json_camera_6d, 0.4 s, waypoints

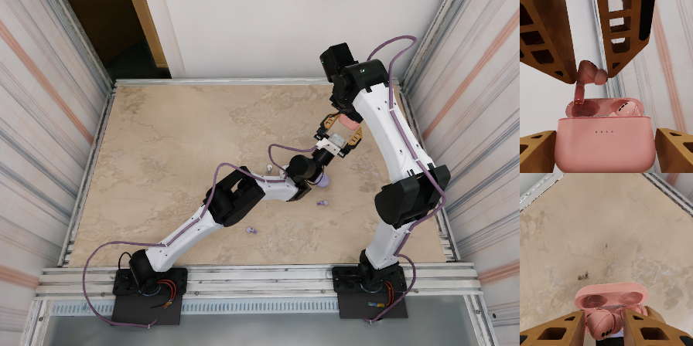R 251 -175 852, 36 -1 93, 73 62 -28, 22. L 247 -141 898, 58 -79 -19, 78 61 -17, 60. Camera 939, 0 -49 -87
{"right": {"position": [0.251, -0.175, 0.852], "rotation": [0.578, -0.782, -0.233, 0.731, 0.623, -0.279], "gripper": 0.022}, "left": {"position": [0.247, -0.141, 0.898], "rotation": [-0.251, 0.047, -0.967, 0.776, 0.606, -0.172], "gripper": 0.060}}

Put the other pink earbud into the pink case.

{"right": {"position": [0.249, -0.169, 0.864], "rotation": [0.571, -0.794, -0.209, 0.731, 0.607, -0.311], "gripper": 0.018}, "left": {"position": [0.247, -0.141, 0.898], "rotation": [-0.251, 0.047, -0.967, 0.776, 0.606, -0.172], "gripper": 0.019}}
